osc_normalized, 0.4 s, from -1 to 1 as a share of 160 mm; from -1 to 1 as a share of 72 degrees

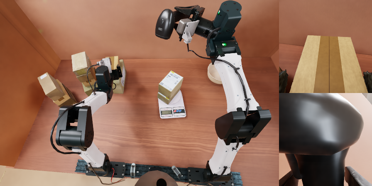R 533 -65 481, 54 84 7, 20 -20 96, 55. L 527 276 189, 94 14 -30, 15 -99 1, 91. Camera -3 3 822, 49 12 -86, 7 -99 -9

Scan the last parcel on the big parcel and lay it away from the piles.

[0.000, 0.000, 0.000, 0.000, 0.000, 0.000, 0.67, -0.009, 0.002, -0.044, 0.000, 0.012, 0.002, -1.00]
